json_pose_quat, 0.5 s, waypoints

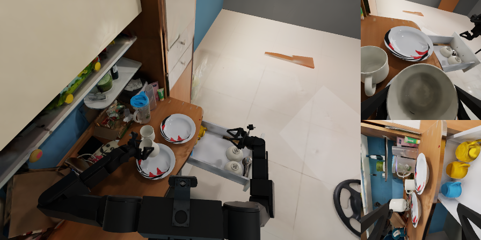R 514 -250 119, 45 85 -26, 3 -31 -95, 100. L 390 207 170, 61 -64 -46, -58 -76 30, 83. Camera -141 -5 1199, 57 4 -82, 7 -100 0
{"right": {"position": [0.514, -0.250, 0.119], "rotation": [0.575, -0.784, 0.125, -0.196], "gripper": 0.100}, "left": {"position": [0.390, 0.207, 0.170], "rotation": [0.284, 0.832, -0.198, 0.433], "gripper": 0.083}}

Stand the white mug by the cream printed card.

{"right": {"position": [0.521, -0.286, 0.067], "rotation": [0.403, -0.903, 0.057, -0.136], "gripper": 0.094}, "left": {"position": [0.311, 0.324, 0.131], "rotation": [0.116, 0.891, -0.231, 0.373], "gripper": 0.042}}
